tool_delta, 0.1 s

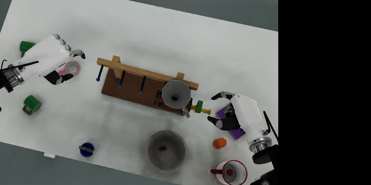R 195 857 167, -90 37 24, 23 -6 97, 46, tips -57 128 164, -65 192 181, -59 123 127, -78 125 114, -99 131 105. L -173 834 280, 54 84 -2, 58 -35 73, 54, tips 5 109 197, 3 194 199, 20 129 150, 41 136 144, 62 141 138. Camera 1002, 0 97 24, 100 0 0

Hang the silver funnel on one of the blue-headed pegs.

R500500500500500500505t500500500i500499500 L449520502496501513507t500501500i500500500
